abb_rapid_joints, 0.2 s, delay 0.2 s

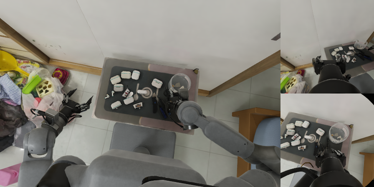R joints -33 41 -33 124 113 -40 75, 343 -116 67, 28 9 -95, 29 -96 -1, 25. L joints 119 -71 -70 -136 -25 30 30, 294 336 189, 78 -19 -60, -24 -97 -1, 88. Camera 158 34 1023, 21 4 -98, 16 -99 0
T_ROB_R: MoveAbsJ [-32.8,40.9,-33.0,123.8,113.3,-40.3,74.9], vmax, fine, tool0;
T_ROB_R: g_MoveTo 25.2;
T_ROB_L: MoveAbsJ [119.4,-71.3,-69.6,-135.8,-25.5,30.2,29.8], vmax, fine, tool0;
T_ROB_L: g_MoveTo 87.8;

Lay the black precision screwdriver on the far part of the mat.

T_ROB_R: MoveAbsJ [-27.8,44.0,-38.9,119.1,115.3,-38.8,74.8], vmax, fine, tool0;
T_ROB_R: g_MoveTo 23.7;
